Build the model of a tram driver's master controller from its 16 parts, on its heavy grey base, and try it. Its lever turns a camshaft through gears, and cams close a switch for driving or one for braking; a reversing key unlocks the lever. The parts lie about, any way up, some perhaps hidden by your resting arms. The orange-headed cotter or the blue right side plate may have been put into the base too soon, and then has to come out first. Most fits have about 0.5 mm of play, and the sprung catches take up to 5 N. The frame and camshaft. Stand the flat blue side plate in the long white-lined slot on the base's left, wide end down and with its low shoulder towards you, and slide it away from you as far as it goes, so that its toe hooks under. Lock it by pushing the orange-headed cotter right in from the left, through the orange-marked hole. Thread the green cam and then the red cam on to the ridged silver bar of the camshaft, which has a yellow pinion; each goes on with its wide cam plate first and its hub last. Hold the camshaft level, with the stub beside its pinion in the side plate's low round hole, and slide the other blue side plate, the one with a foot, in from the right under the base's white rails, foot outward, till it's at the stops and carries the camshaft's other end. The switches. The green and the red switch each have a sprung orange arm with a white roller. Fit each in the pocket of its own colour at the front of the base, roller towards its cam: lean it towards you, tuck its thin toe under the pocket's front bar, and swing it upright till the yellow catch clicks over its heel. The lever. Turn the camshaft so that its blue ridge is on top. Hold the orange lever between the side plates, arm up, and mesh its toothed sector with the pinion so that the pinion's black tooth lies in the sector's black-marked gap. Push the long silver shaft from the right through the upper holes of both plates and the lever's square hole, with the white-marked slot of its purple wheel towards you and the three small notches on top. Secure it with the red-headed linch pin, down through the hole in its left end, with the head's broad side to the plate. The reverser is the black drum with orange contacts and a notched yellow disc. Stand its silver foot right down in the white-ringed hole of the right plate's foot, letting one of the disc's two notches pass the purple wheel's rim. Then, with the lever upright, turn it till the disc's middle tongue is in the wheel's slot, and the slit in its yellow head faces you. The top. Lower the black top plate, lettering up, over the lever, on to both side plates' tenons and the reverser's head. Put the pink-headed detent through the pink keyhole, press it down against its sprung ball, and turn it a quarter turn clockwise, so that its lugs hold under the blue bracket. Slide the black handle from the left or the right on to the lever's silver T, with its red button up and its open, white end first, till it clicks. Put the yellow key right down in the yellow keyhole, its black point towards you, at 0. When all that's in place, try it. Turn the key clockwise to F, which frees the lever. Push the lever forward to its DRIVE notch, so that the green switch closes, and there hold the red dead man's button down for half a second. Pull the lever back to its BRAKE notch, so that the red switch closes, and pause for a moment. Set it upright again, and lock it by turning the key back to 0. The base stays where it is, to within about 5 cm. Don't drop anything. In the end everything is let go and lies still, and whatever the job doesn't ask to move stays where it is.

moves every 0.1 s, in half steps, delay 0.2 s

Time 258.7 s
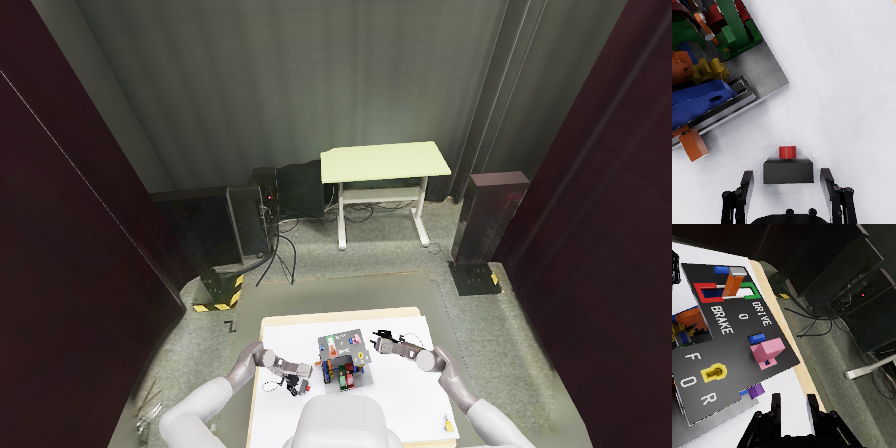C545 R524794382434551555532453583025e608745277 L452837351547588487473500404067e384736299

L509514495
L509516495
L506514496
L504508495500500500460
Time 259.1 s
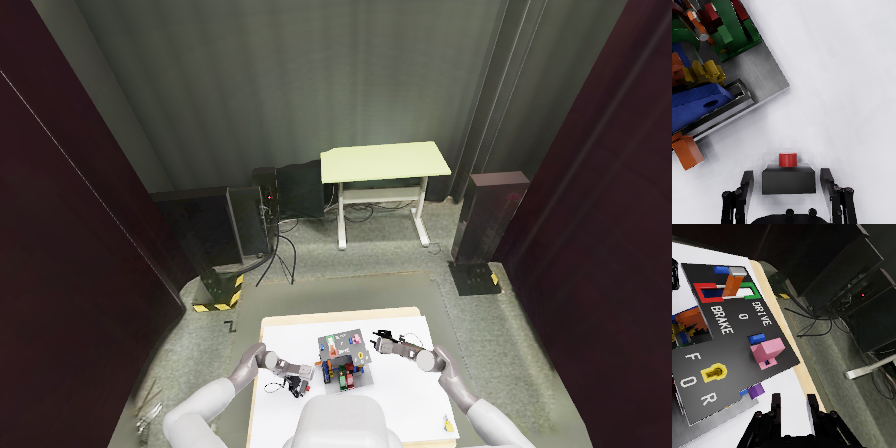C545 R524794382434551555532453583025e608745277 L453840351547588487473500404067e386737299

L502502496500500500460
L502500496498500499460
L499502497498500499460
L501502498500500500460
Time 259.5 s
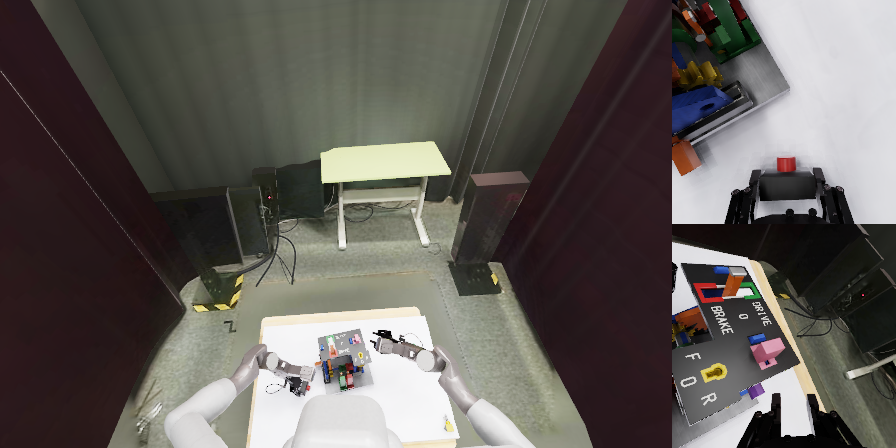C545 R524794382434551555532453583025e608745277 L454841350547587487473501404051e386738300

L501500498500500500460
hold
hold
hold
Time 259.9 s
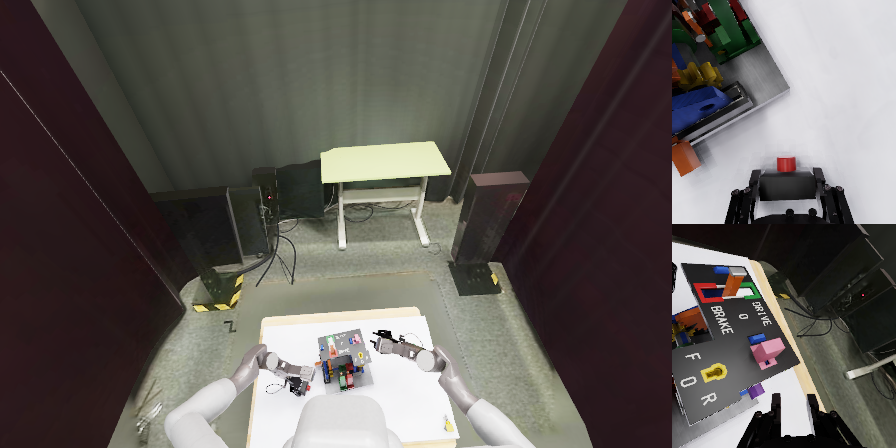C545 R524794382434551555532453583025e608745277 L454841350547587487473501404052e386738300

hold
R516488494491502505500 L500486500
R529474489483506510500 L502470501
R553450488472510514509 L501448507
R563430486463510519509 L500432511
R569416491461512520511 L495410522508494492490
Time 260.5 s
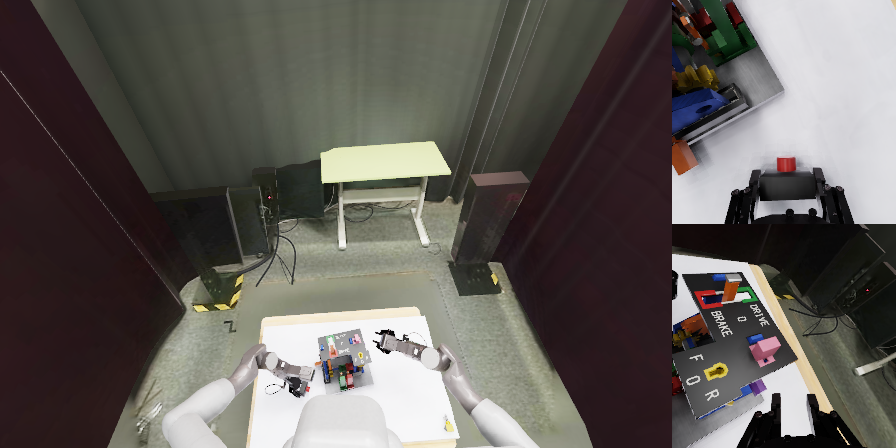C545 R527790380432552551537464586026e610742276 L454838349547587486473499404052e385736299

R566412494460514522506 L492394529510490487490
R557410494457514523508 L503386538512486481490
R553410499456516522506 L520382544516486479490
R538410508457516525506 L537388545517484477490
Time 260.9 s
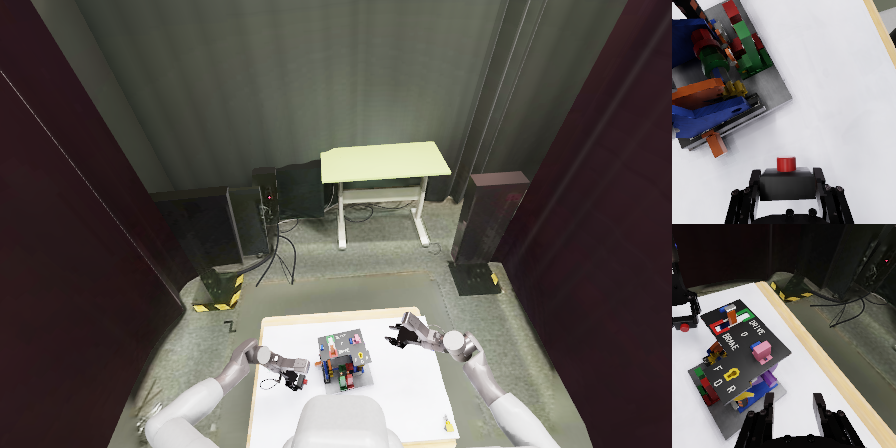C545 R539774377427554541548498588039e616732275 L453821352553585491478504403052e378730294

R523412512456516527500 L548392545517482475490
R491434520462514523500 L560402543517482475490
R467454527470510520500 L565408541517482475490
R448482523480506515500 L572414540516482472490
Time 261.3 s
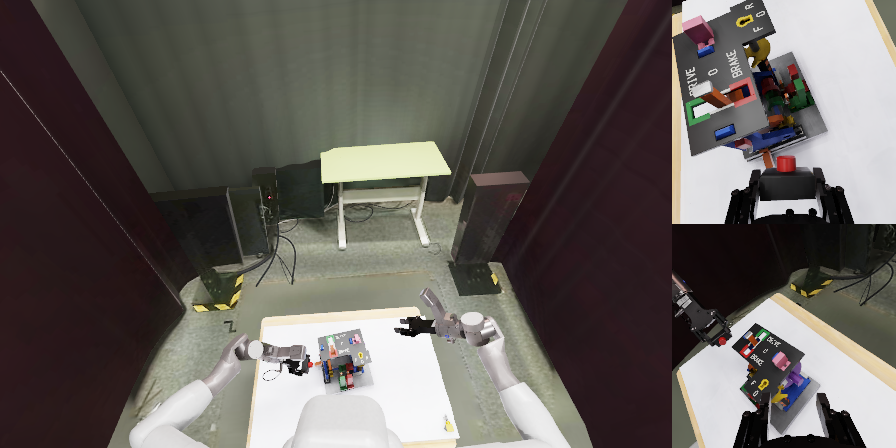C545 R545759377421553531554536576045e617729279 L461799361566575507492517402052e374725290

R447496523490504509500 L576418540516482472490e509524495
R463502510496500505500 L582424538516482472490e514534502
R486496503 L587426536517482470490
L590432535516482472490
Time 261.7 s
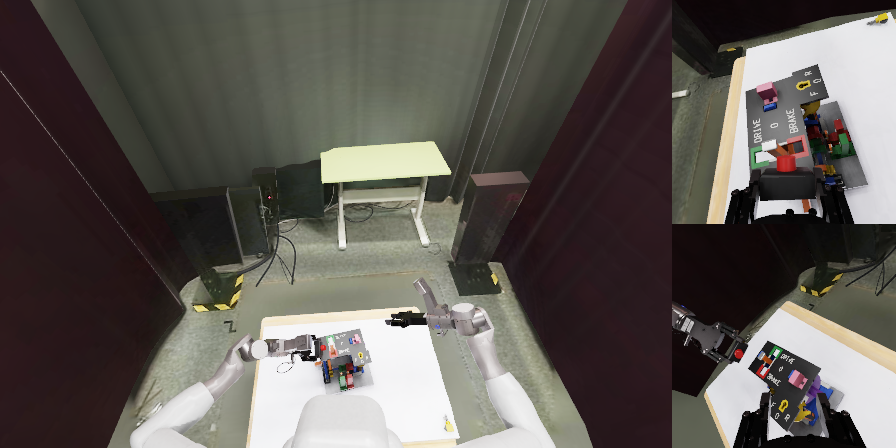C545 R536756381418551528554550568045e612735287 L475783369577559525510528405052e374728289

Re511480500 L595436533515482471490
Re513476501 L599438532515482470490
R504502502 L600442530515482470490
L604450528515482471490
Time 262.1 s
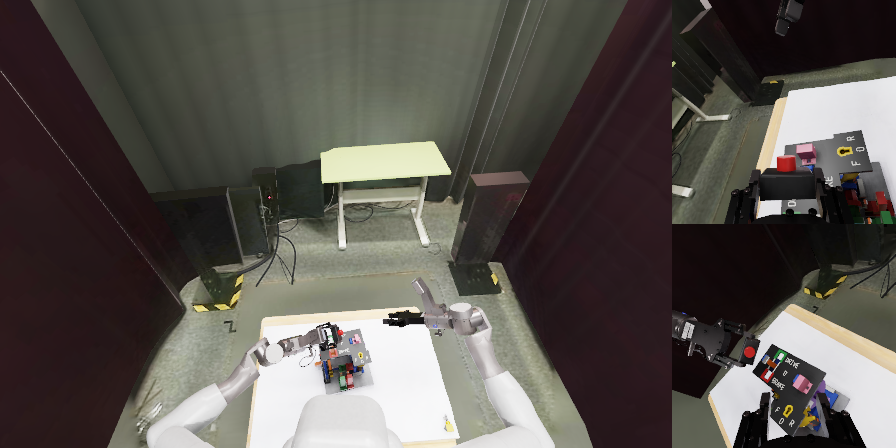C545 R535755382417549527553551568045e611735288 L490772376581542540527535410052e379734291

L604456526516482472490
L605468519514484473490
Re512478498 L606478513511484474490
Re513476499 L585492506508488482490e583554504
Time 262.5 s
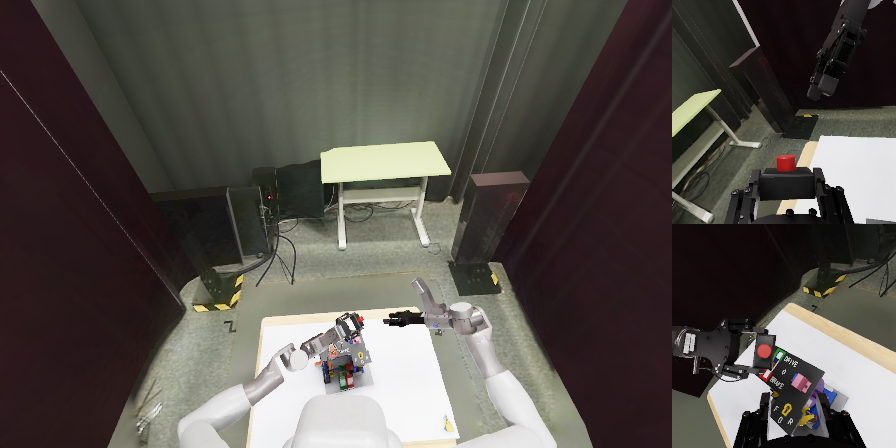C545 R535755382418550527553550568045e612734288 L512760384580517557548538421052e393747297

R504502500 L565502496506494487490e565540496
L528504501503496493490
L510500502
L498496504
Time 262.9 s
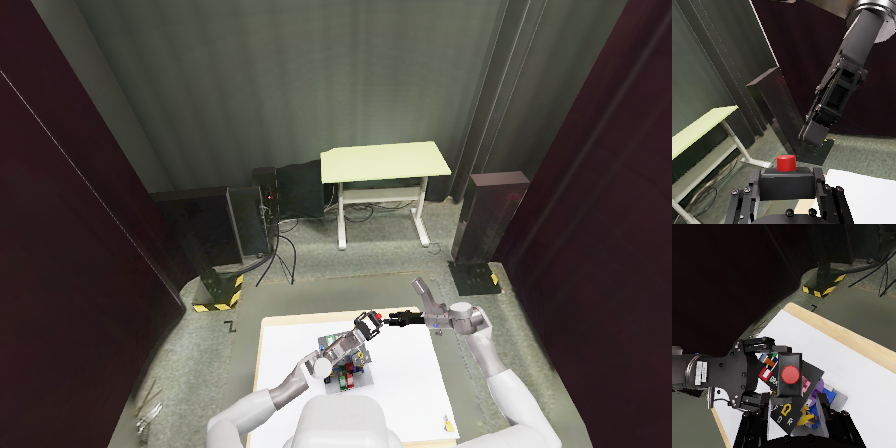C545 R535755382418550527553550568045e614731288 L527759384577505563558536427052e407756298

L500494500
L502494501
L499494502
L499494502
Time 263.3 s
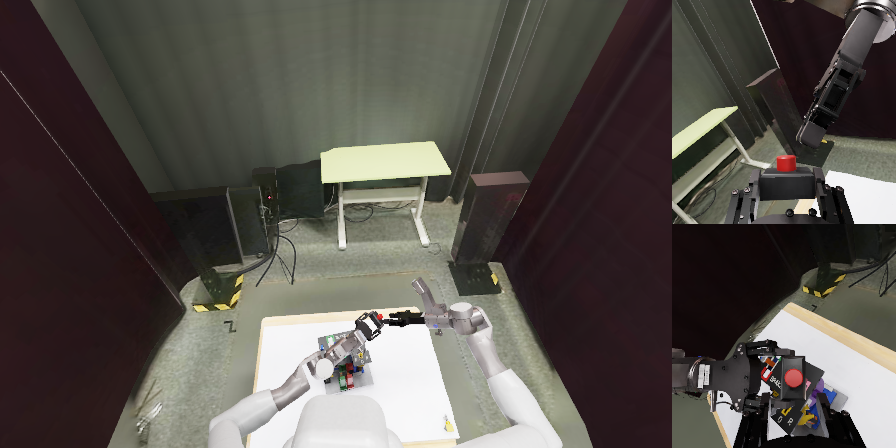C545 R535756382418550527553550568045e614731288 L527760384577504564558536427052e408757298

L499496502
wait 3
R482512507501502498500
R468522512
R468516504
R474512504
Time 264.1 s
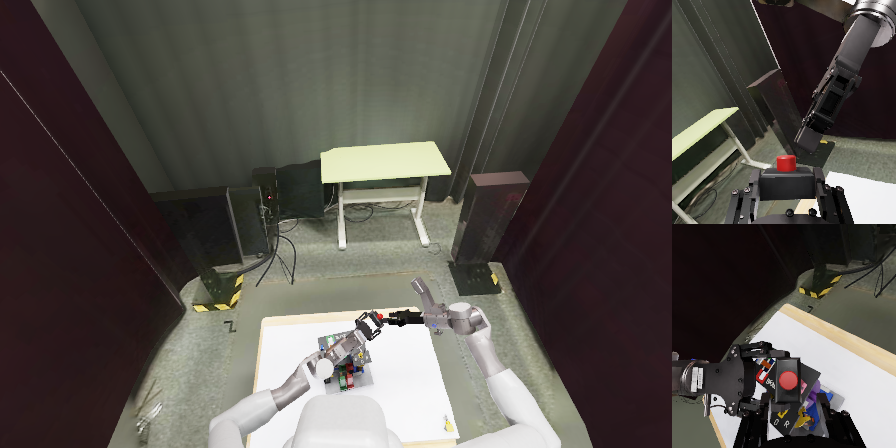C545 R534757383419551529555549568045e613732288 L527759385577504564558536427052e408757298

R477514507
R476514505
R481510503e499498508
R486508503e501494507
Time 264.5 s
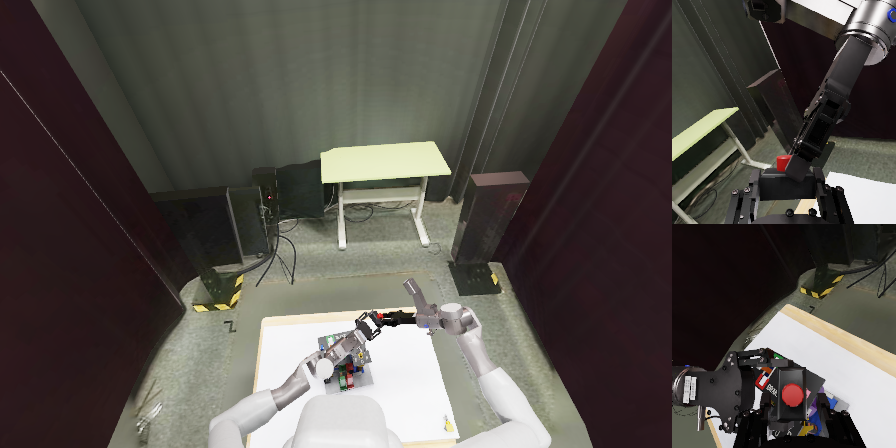C545 R529760384419550529554549568045e610735291 L527759385577504564558536427052e408757298

R489508504
R489508506
R485508504
R486506503
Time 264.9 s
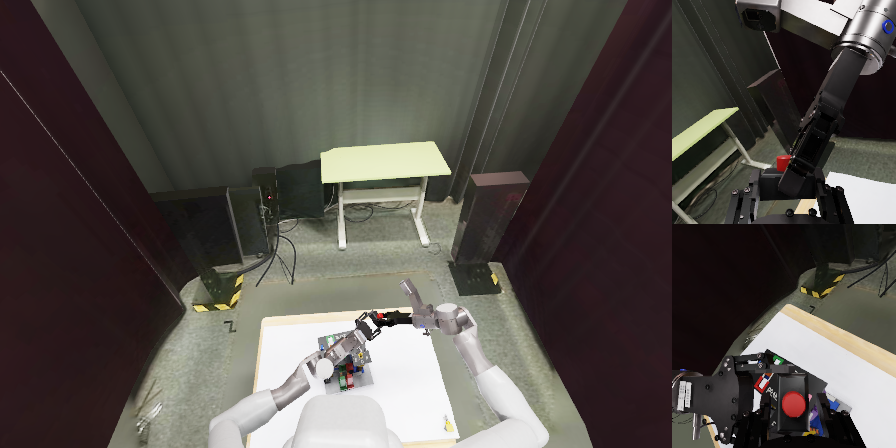C545 R526762385419551528554549568045e610735292 L527759385577504564558536427052e408757298

R491504500500500500460
R497502501500500500460
R498500499500500500468
R500502500501500498471
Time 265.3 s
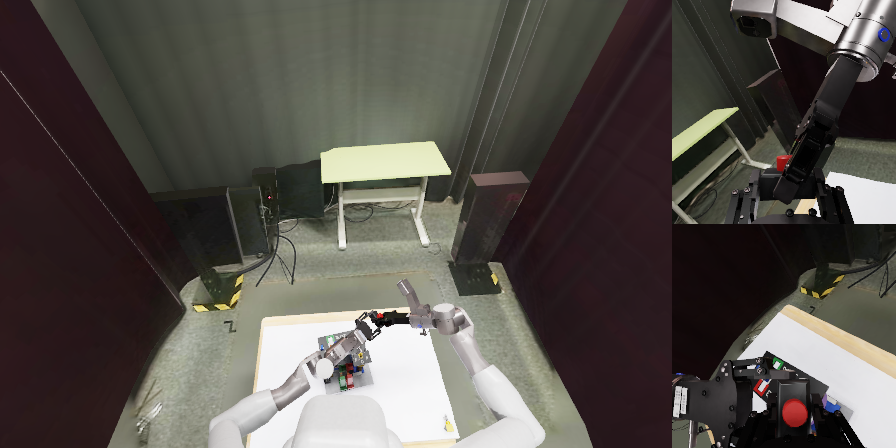C545 R524763386418550528554550568032e609736293 L527759385577504564558536427052e408757298

R500502500501500498471
R500502500500500500471
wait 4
L501500498500500500514
L501500498500500500508
L501500498500500500507
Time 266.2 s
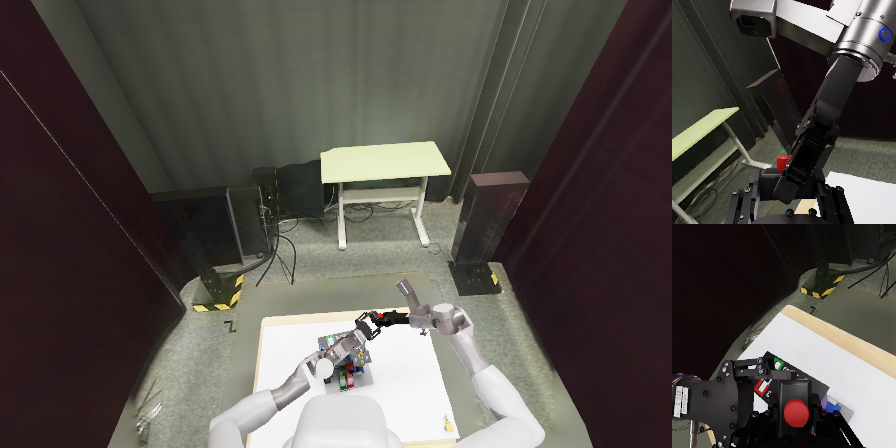C545 R524763386418550528554549568030e609736293 L527759385577504564558536427052e408757298

hold
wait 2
L490502493
L479502484
L465500474
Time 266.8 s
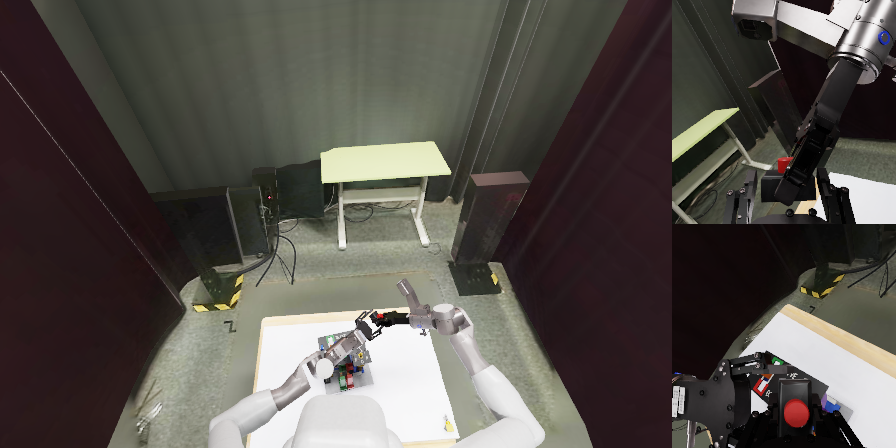C545 R524763386419551528554549568030e609736293 L527759384577504564558536427060e407757298

L460498467
L455500463496500498500
L455500459492502494500
R490502498506490496490e504486511 L449508452478506486500
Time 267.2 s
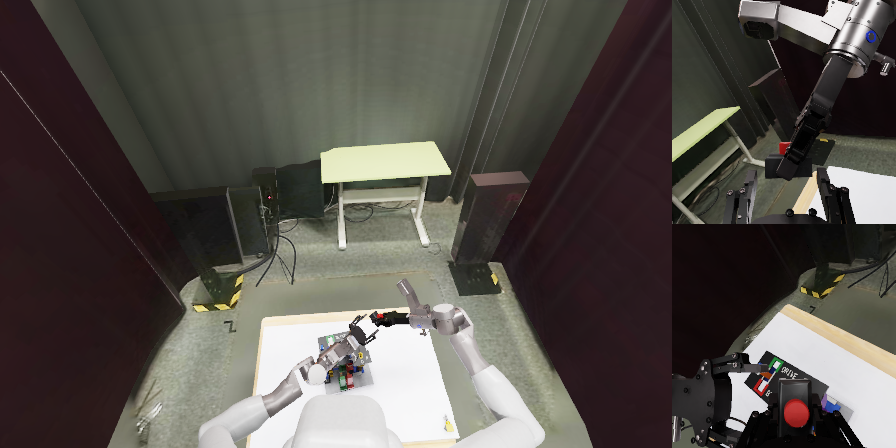C545 R524763386419551528554549568030e609736293 L520759379577504564558536427060e401756293

R480504496511480494490e499484522 L445518446465510480500
R469526495518470488490 L445530446457510475500
R457542494524462484490 L450536445453510473500
R446554489522454479490 L453544447449512471500
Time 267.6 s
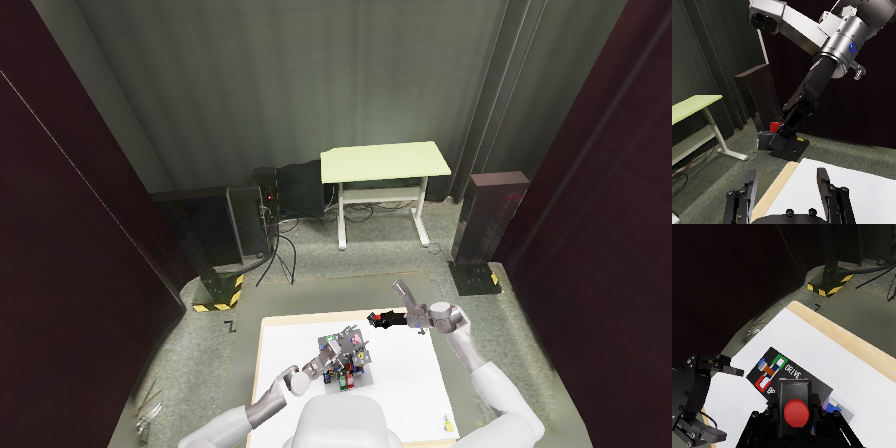C545 R521764385417552523548543576030e608735296 L511761369581507559557514419060e390753284

R445554491521454476490 L456546450449512471500
R444552493522454475490 L458552456449512471500
R447552492523454473490 L460556456449512471500
R445550491522456470490 L462562462448512473500e493500466
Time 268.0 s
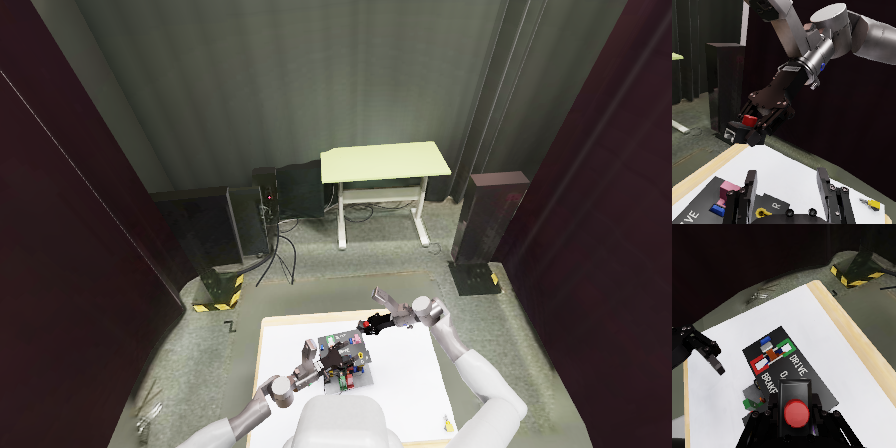C545 R511775382421562506526524594030e601734307 L502769358588508548548472417060e383749275

R445552491520456469490 L466566463448512473500e499506471
R440548492518458469490 L470574469450510474500
R442548492516464468490 L474578474454508476500
R450534494512474477490 L484570482467506481500
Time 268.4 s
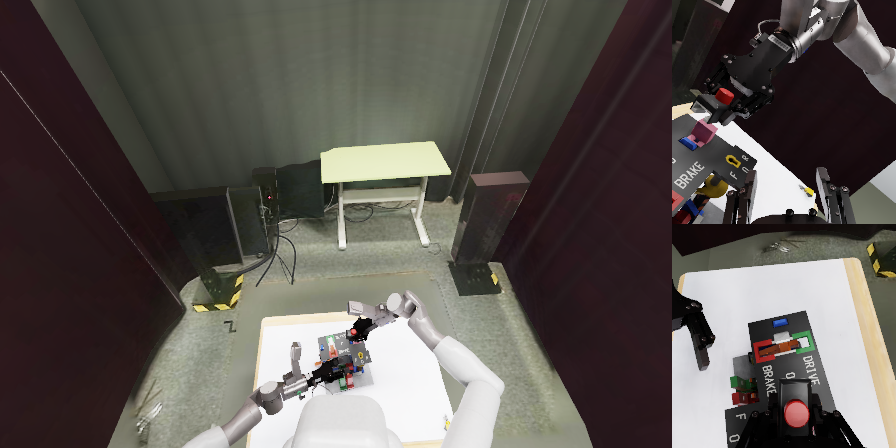C545 R501787380437577493498507600030e591732318 L496780350593504536530435430060e381749270

R461526494509482484490e461476533 L493560491479504489500
R483514499504492491490e483478519 L499532497489502495500
R497504501 L501512498
R505498504
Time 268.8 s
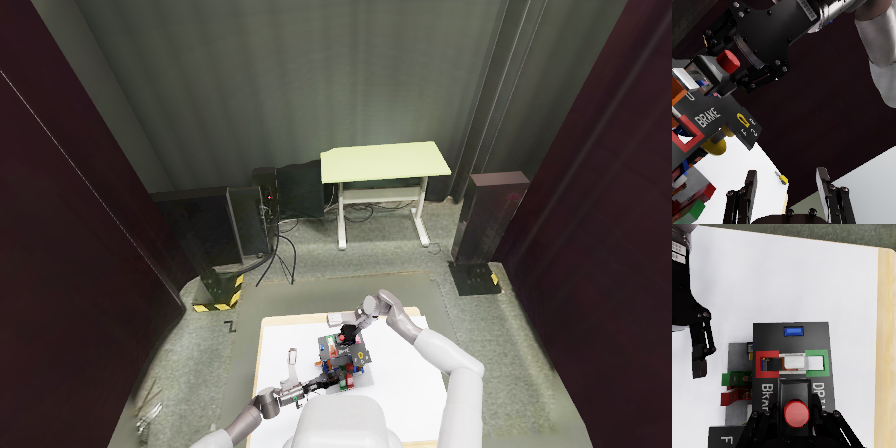C545 R491794378450586490481501598030e581729326 L493792347595500532519419444060e384752269

hold
hold
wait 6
R494500499
R487500499
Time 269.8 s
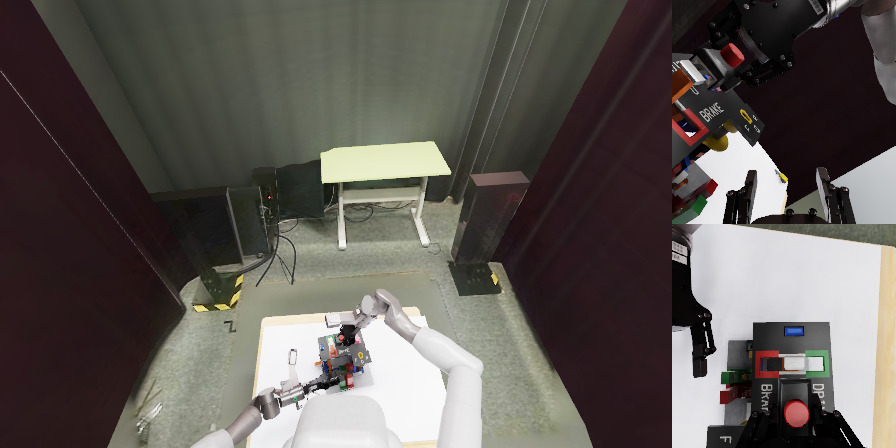C545 R491794378451587490481501598030e580728327 L493793347595500532519419445060e385752269

R482500496
R480500496
R486500498e497484507
R488500497503498499490e496482509
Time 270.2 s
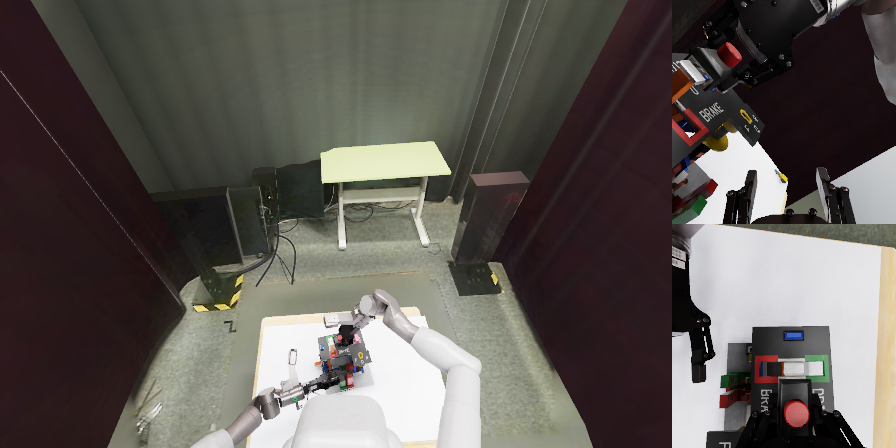C545 R490794378451587490481501598030e579728328 L493793347595500532519419445060e385752269

R489500500
R488500497
R491500496
hold
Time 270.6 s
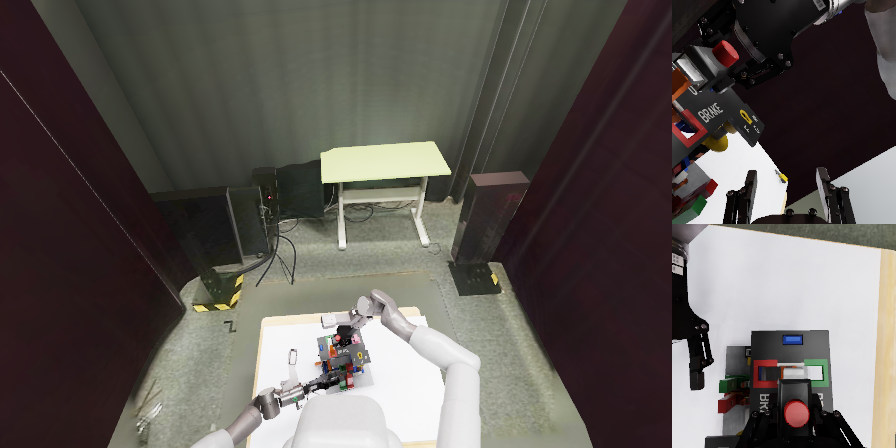C545 R488794378452587490481500598030e578726329 L493793347595500532519419445060e385752269

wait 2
R486500496
R478500495
R476500494
R482500496
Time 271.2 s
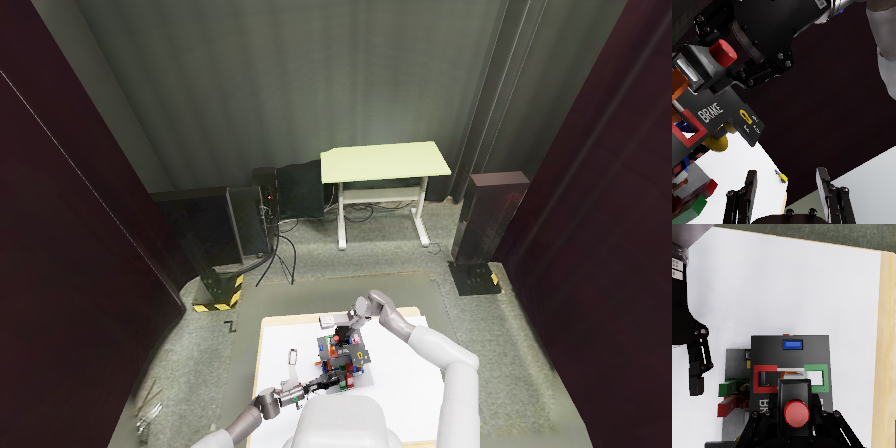C545 R486794377452587491481500598030e577726329 L493793347595500532519419445060e385752269

R482500496
R483500495
R483500495e491490507
R483500495e491488507
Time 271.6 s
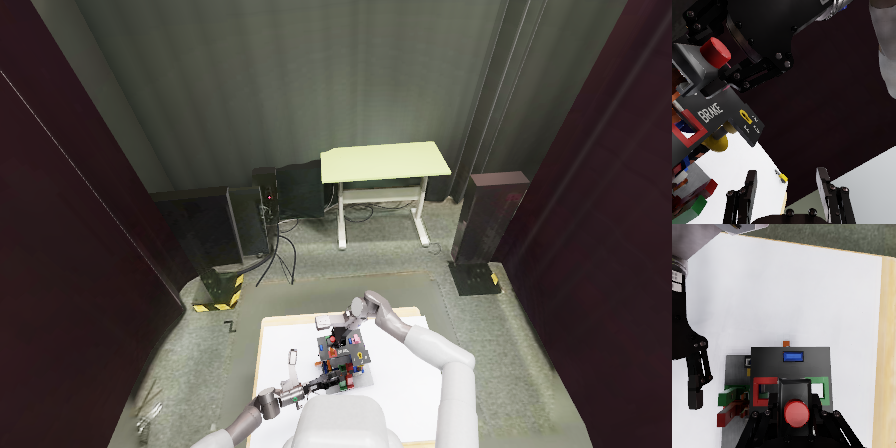C545 R483794377452587491480500598030e575726330 L493793347595500532519419445060e385752269

R490500498
R494500499
R494500499
R494500498
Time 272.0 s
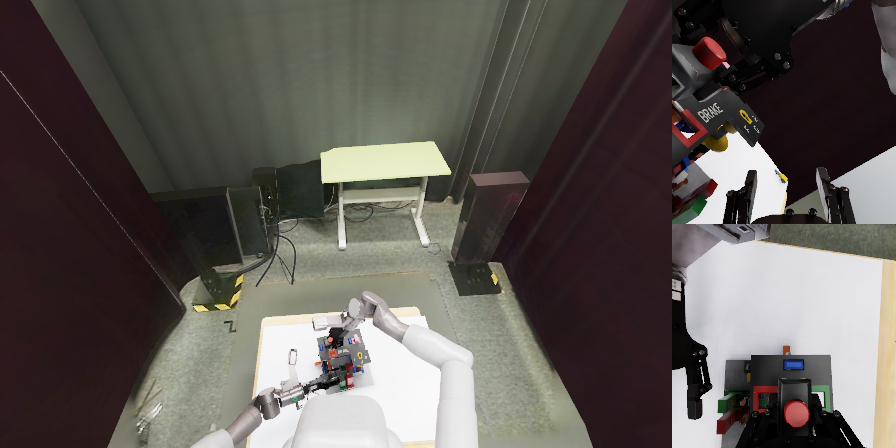C545 R481794376452587491481500598030e574725331 L493793347595500532519419445060e385752269

R495500496
R495500496
R497500497
R497500497
R497500497
R497500497
R497500497
R497500497
R497500497
R497500497
R497500497500500500514
R496500498500500500511
R497500497500498500510
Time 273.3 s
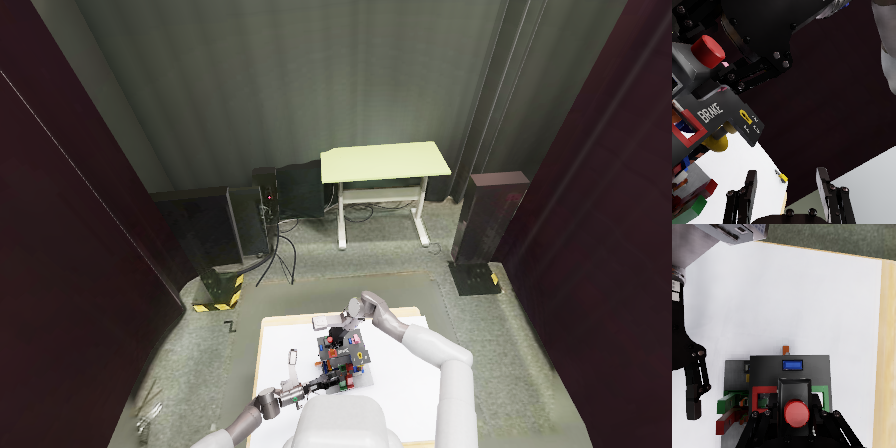C545 R480794376452587491481500598030e574725331 L493793347595500532519419445060e385752269

hold
R503500503
R503500503
R511488505
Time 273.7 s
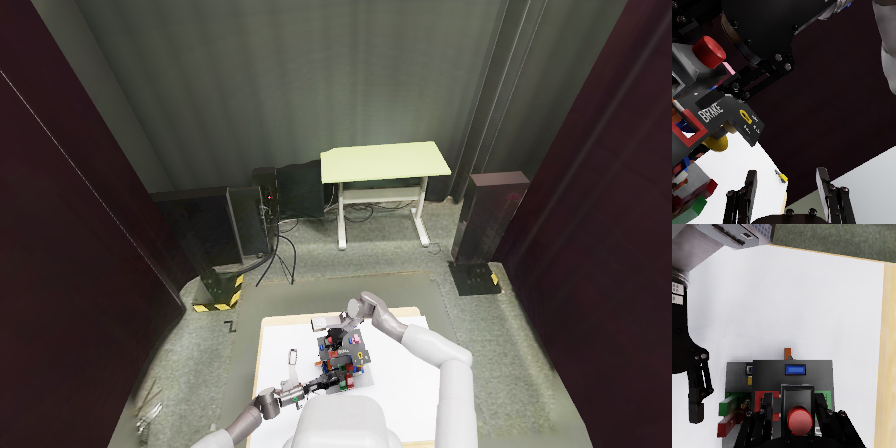C545 R480794376452587490480500598040e573725331 L493793347595500532519419445060e385752269

R518474508
R526458511
R528448510
R527452507498508504500
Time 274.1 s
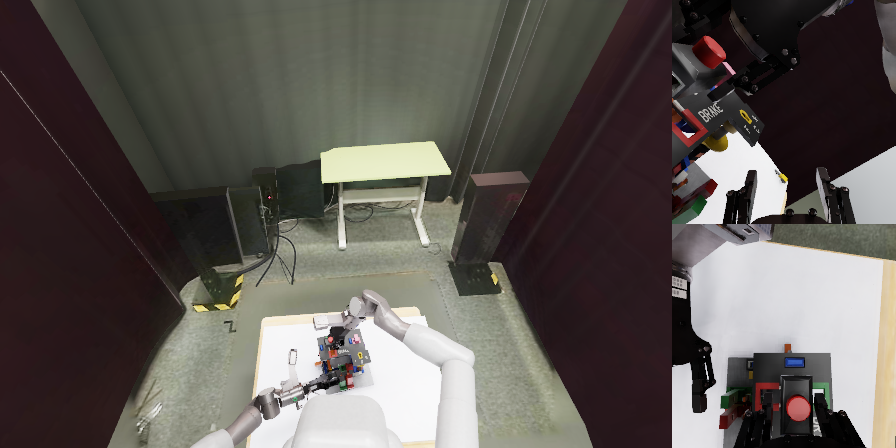C545 R482791376452587490480500598041e575723331 L493793347595500532519419445060e385752269

R526460505498512506500
R544476489492524514500
R561484476489536521500e594516440
R583506464485542520500e607524415
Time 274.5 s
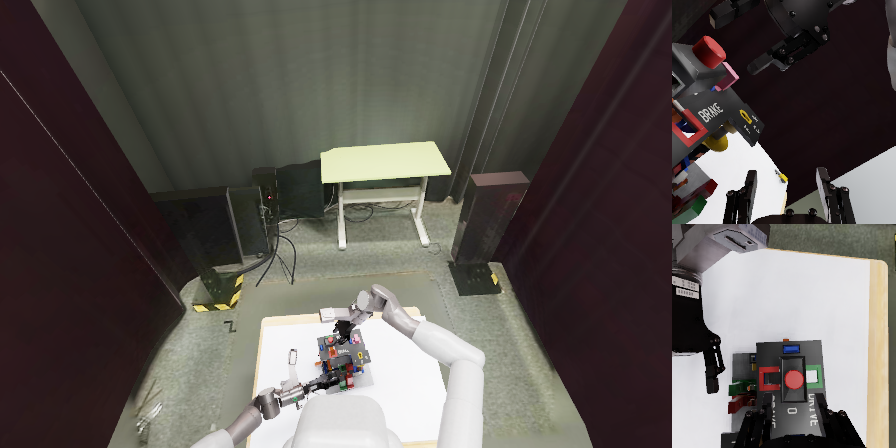C545 R488782377449585492486501599041e583721328 L493793347595500532519419445060e385752269

R590514454484544517500
R592524448482546516505
R594528445482546512505
R595534443481544505500
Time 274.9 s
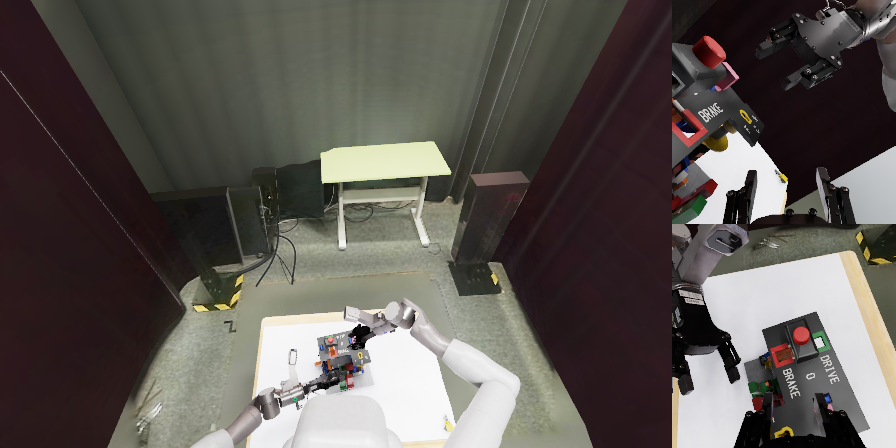C545 R502782371436576502516511598041e601725312 L493793347595500532519419445060e385752269

R593534442482544501500
R591536441481544498500
R592540440480542496500
R592540440479540493500
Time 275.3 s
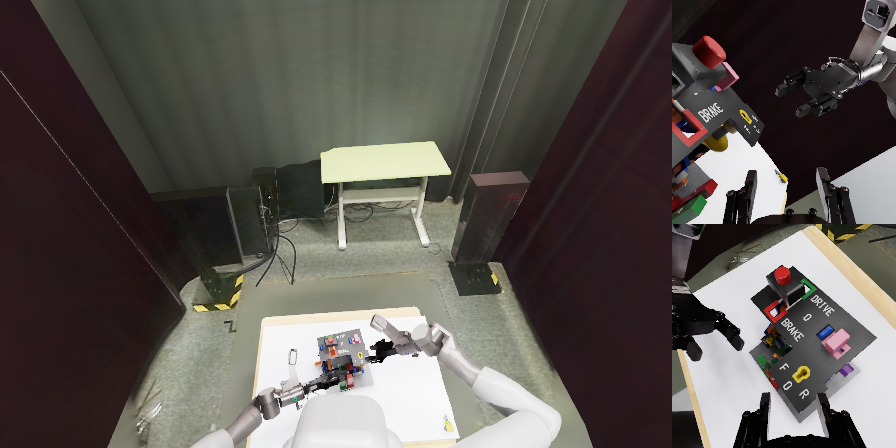C545 R520787361435574514546523586045e615722292 L493793347595500532519419445060e385752269

R592542440479538489500
R594542440478536486500
R593544438477534483500
R593546438476534479505
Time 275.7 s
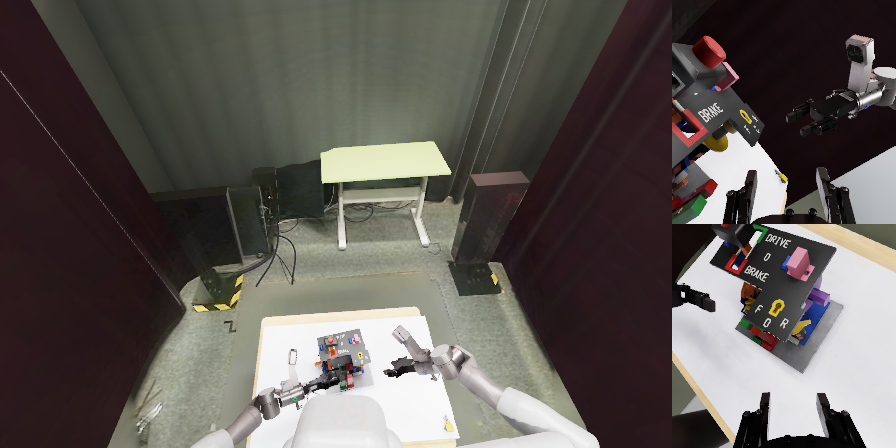C545 R538795350444580521569531565045e622711279 L493793347595500532519419445060e385752269

R590544439476532479505
R588546438476528479500
R590548439475526476500
R586550437474522474500
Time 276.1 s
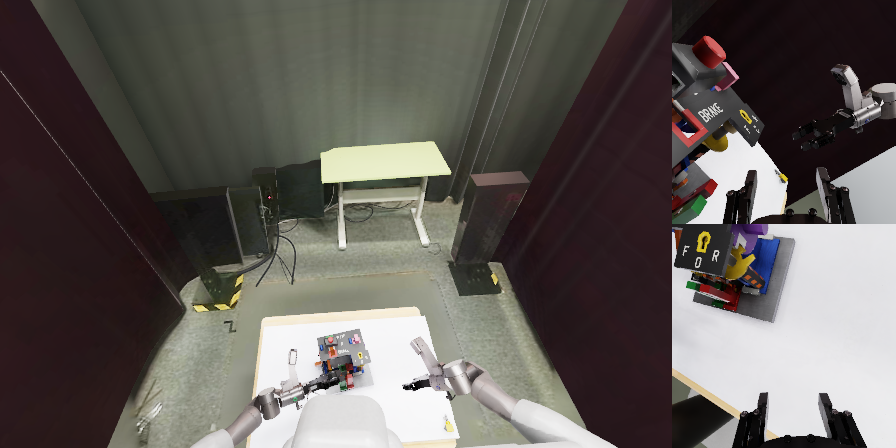C545 R557804339461590519587529541049e624702272 L493793347595500532519419445060e385752269

R587552440473520471500
R586554442473518471500
R581556444473516473500
R573560447471510472500
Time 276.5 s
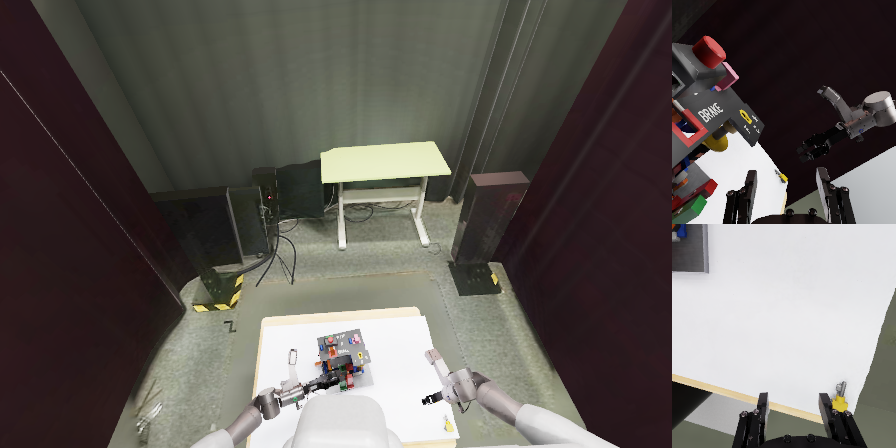C545 R575814327482598507596516522049e624701271 L493793347595500532519419445060e385752269

R565564450473506471500
R540556467479504478500
R521546476483504484500
R506524492492502494500
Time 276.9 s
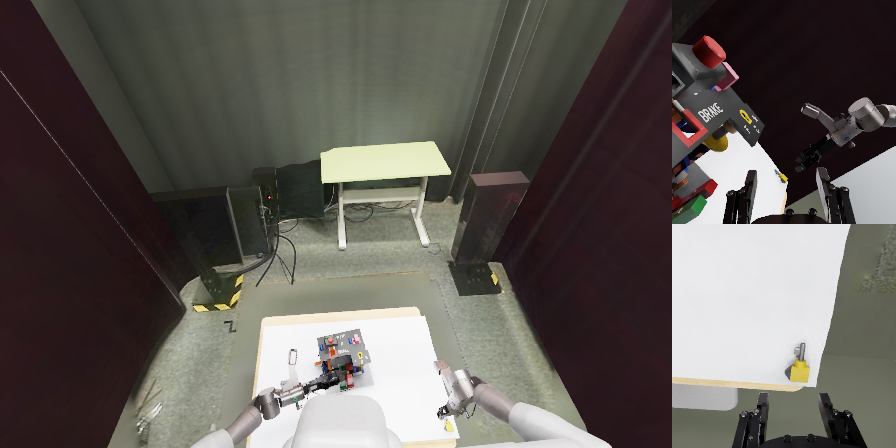C545 R590825317503599489599499514049e623707274 L493793347595500532519419445060e385752269

R498510495e497516497
Re499508493
R500504496
R500502496
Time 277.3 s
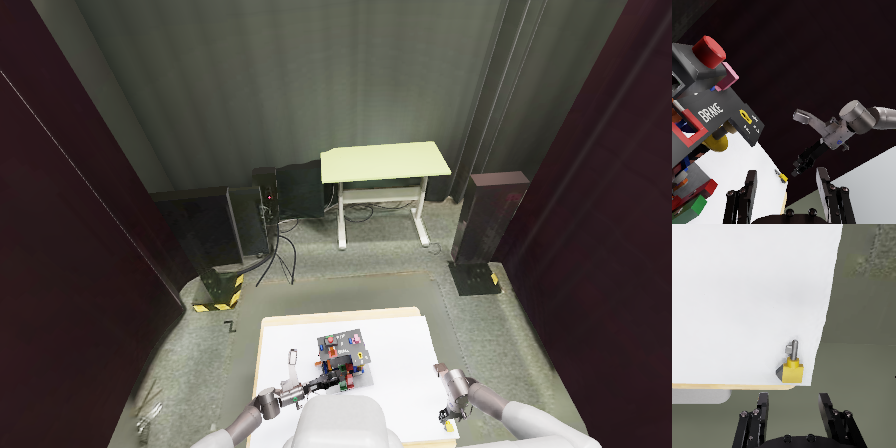C545 R592829316507599484599495513049e622713276 L493793347595500532519419445060e385752269

hold
hold
hold
hold
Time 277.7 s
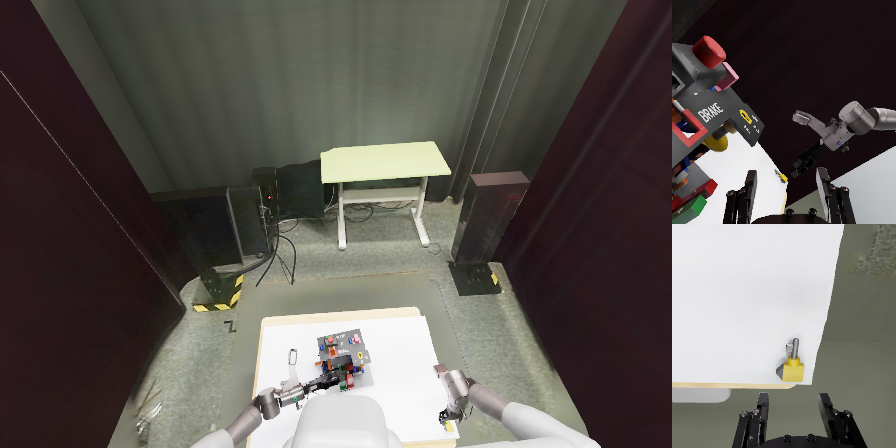C545 R592830315507598484599495513049e622714276 L493793347595500532519419445060e385752269

hold
R502520496504506502500
R501538492507510503500
R506532487504508502500
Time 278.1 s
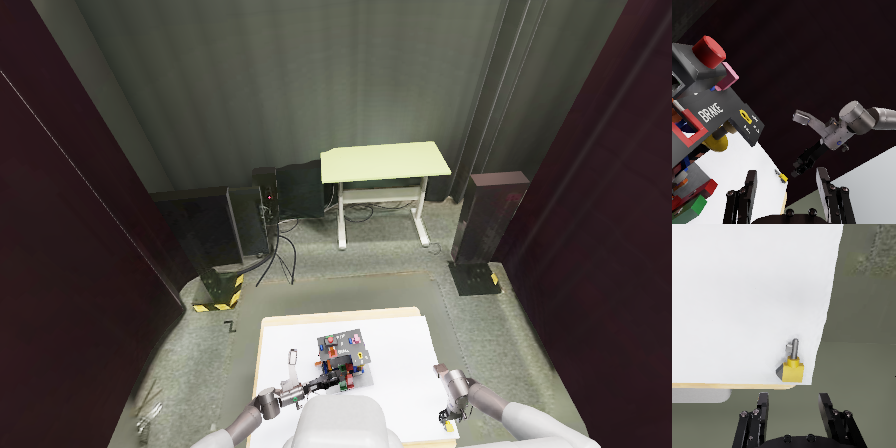C545 R592830316507599485599495512049e622714276 L493793347595500532519419445060e385752269

R504528486
R502528494
R501528492
R502524494502502501500
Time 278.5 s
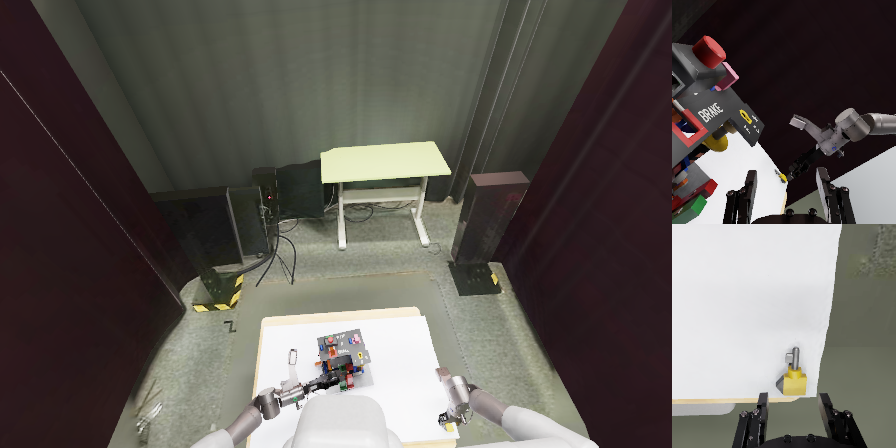C545 R592836314505599487600496508049e622715276 L493793347595500532519419445060e385752269

R502516496
R502514494
R502514496
R502516496
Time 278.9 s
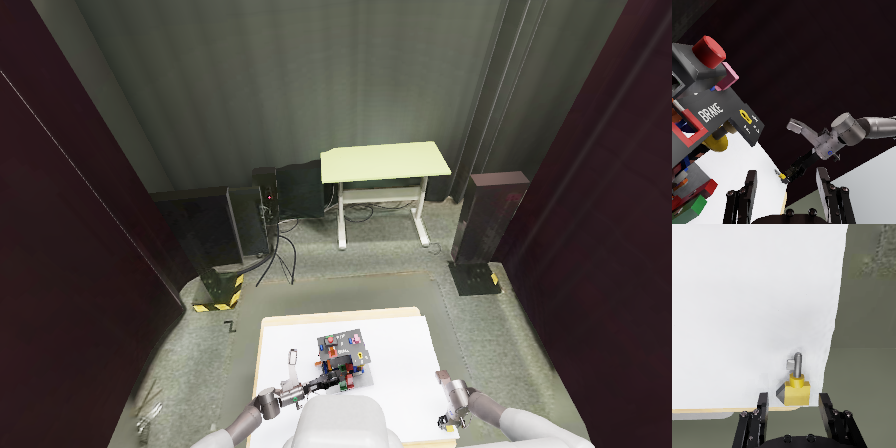C545 R592840314504599488600496507049e621717276 L493793347595500532519419445060e385752269

R502516496
R501512498
R501506498500500500460
R501502498500500500460
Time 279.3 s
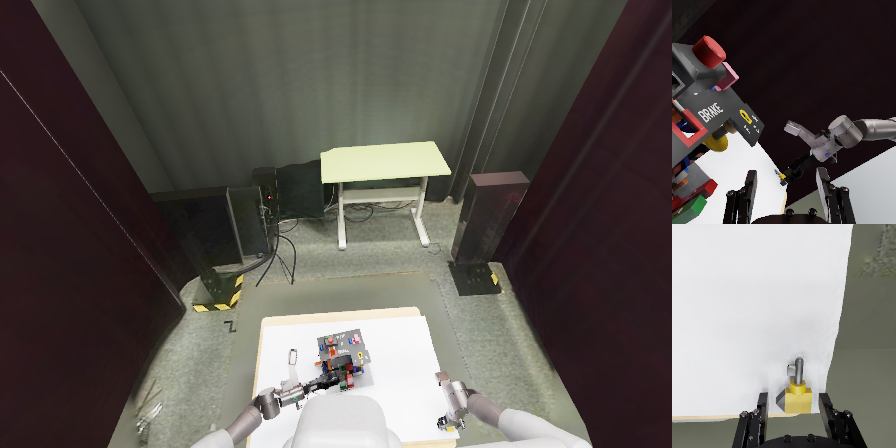C545 R592843313504599488600496507049e621719276 L493793347595500532519419445060e385752269

R503502499500500500463
R503502499500500500466
R503502499500500500466
R503502499500500500466
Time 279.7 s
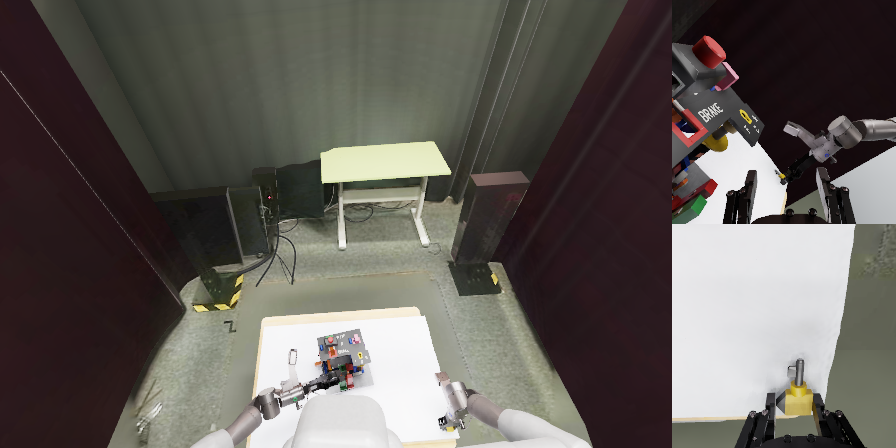C545 R592843313504599488600497507035e621719276 L493793347595500532519419445060e385752269

hold
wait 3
R502486501 L495488502510502507500
R500470500 L490478502519502512500
R501454503 L477458507532502521489
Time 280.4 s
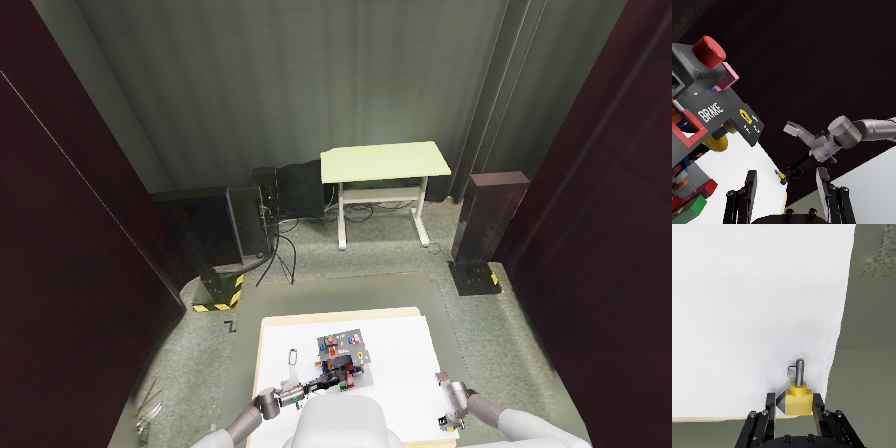C545 R592843313504599488600497507035e621719276 L493793346595501531519419444060e384752269

R501448507 L467446512543502525489
R492446514507488503490 L458434517549502528487
R479446517514478508490 L456434516550504530493
R458440527519470512490 L455432518550504530491
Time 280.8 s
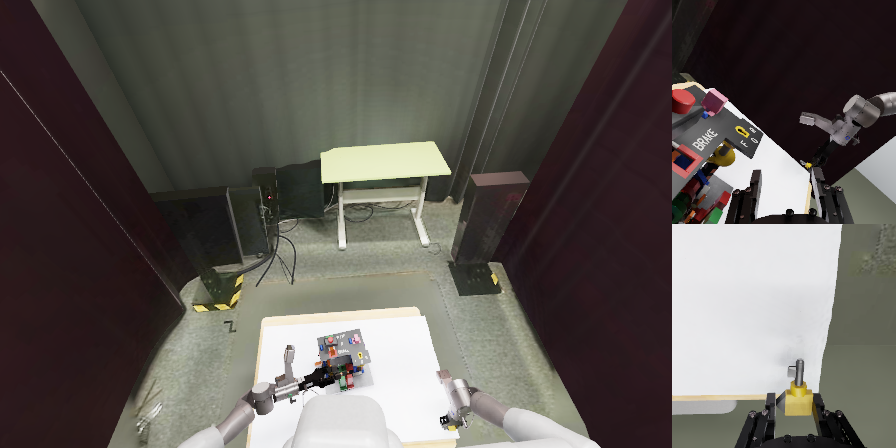C545 R592835313504599488600497509035e622713275 L488785348595508531529439426049e378745269

R443434536520464513490 L456432520550504530494
R428434545522462514490 L459434519550504530491
R423436547522462514490 L459436519552504531494
R418438547522462514490 L462438523554504532494
